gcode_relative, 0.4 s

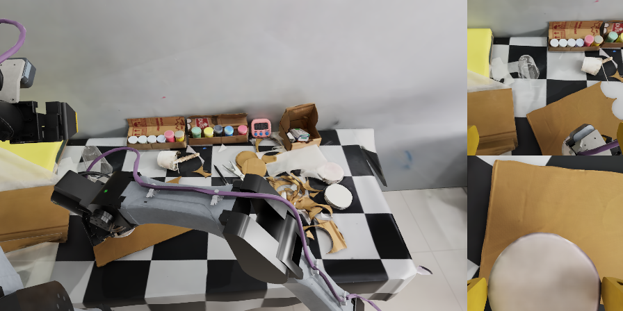R 245 240 106, 42 26 -87, 49 -87 -3, 72. L 300 317 361, 69 -2 -72, -1 -100 1, 93. Camera -110 2 723, 66 -5 -75, -7 -100 0

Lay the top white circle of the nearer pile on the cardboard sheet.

T1 G91 G1 X-4.1 Y21.2 Z-0.8 A0.0 B-0.2 C1.5 S61.3
T2 G91 G1 X0.8 Y-0.1 Z-0.3 A-0.1 B0.0 C-0.2 S93.0
